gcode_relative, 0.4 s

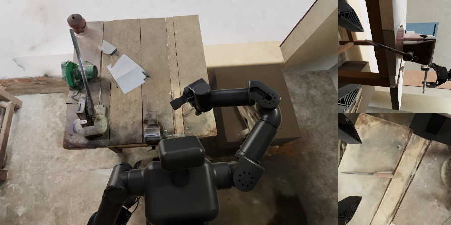R 413 -130 150, 4 -10 -99, 91 42 0, 103. L 126 149 -21, 86 -51 -5, -51 -86 0, 103. Camera -18 35 1260, 34 -2 -94, -7 -100 -1

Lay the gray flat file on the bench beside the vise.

M2
